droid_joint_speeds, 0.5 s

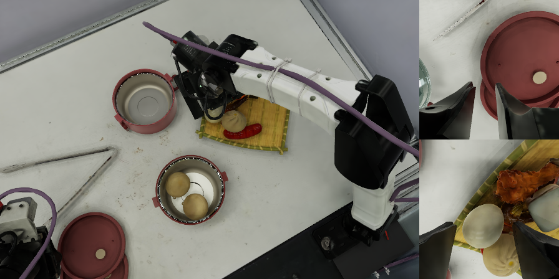R joints 22 120 96 -52 7 22, 402 -151 54, 27 -1 -96, -1 -100 1, 67. L joints 2 75 48 -39 9 17, 263 300 81, 40 -13 -90, -30 -96 1, 24. Camera 158 2 775, 23 -14 -96, -48 -88 1

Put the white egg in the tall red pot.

[0.00, 0.00, 0.01, -0.01, 0.01, 0.01, 0.31, 0.00, 0.00, 0.00, 0.00, 0.00, 0.00, 0.73]
